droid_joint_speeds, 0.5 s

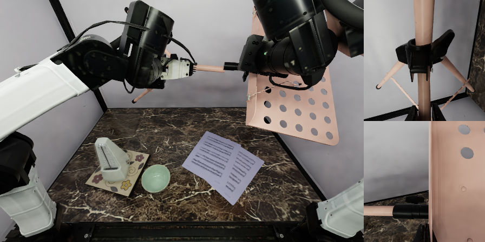R joints 65 92 126 -71 61 44, 288 -181 476, 95 -7 -31, -12 -98 -17, 3. L joints -62 106 127 -48 -58 69, 339 76 443, 97 -2 -25, -25 6 -97, 14. Camera -86 1 580, 76 1 -65, 0 -100 -1

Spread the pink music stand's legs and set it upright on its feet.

[0.00, 0.01, 0.01, 0.00, 0.00, 0.01, 1.00, 0.00, 0.00, -0.01, 0.01, 0.00, 0.01, 1.00]
